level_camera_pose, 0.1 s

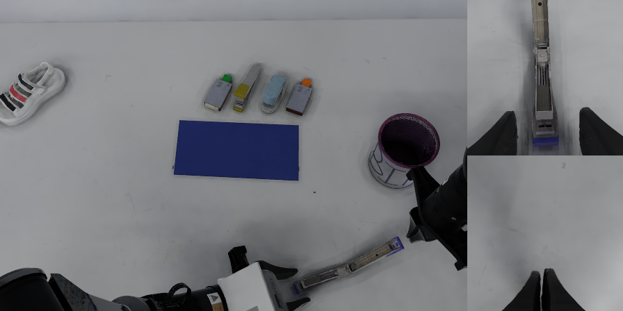R 263 810 271, -15 99 -5, 34 1 -94, 0. L 84 841 199, 84 46 30, 34 1 -94, 37. Camera 868, 0 90 44, 100 0 0
R566703318485599495534501406000 L521710300584546530534501406037

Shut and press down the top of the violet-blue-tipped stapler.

R565703317484599495534500406000 L524713301584545531534501406036
